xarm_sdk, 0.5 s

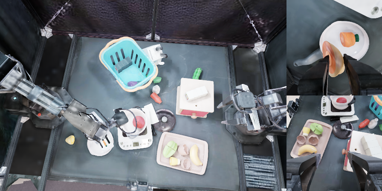R -37 -263 242, -11 64 -76, 99 16 0, 48. L -124 196 106, 7 7 -99, -80 -59 -10, 21. Camera -234 21 923, 34 1 -94, 7 -100 2
right.set_servo_cartesian([-36.9, -262.9, 242.3, -179.9, -40.3, 99.4])
right.set_gripper_position(629)
left.set_servo_cartesian([-124.0, 195.6, 106.1, -174.1, 0.9, -53.4])
left.set_gripper_position(279)

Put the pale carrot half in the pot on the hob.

right.set_servo_cartesian([-36.9, -263.0, 242.5, -180.0, -40.4, 99.3])
right.set_gripper_position(640)
left.set_servo_cartesian([-71.9, 122.7, 150.5, -178.7, 0.5, -56.8])
left.set_gripper_position(0)
